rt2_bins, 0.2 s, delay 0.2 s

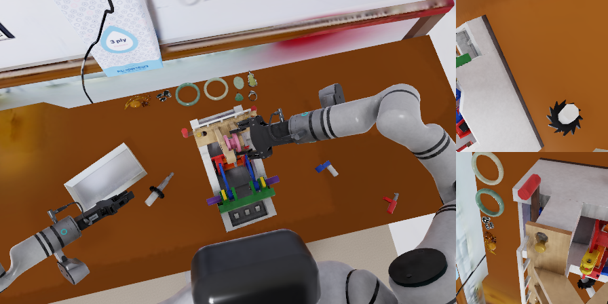R 322 -68 240, 19 73 -65, -92 -10 -38, 44. L 291 235 75, 40 -80 -45, 30 58 -76, 27. Camera 118 7 975, 25 -6 -97, -22 -97 0

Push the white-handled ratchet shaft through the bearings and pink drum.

0 128 128 128 128 128 128 255 126 123 124 130 131 123 146
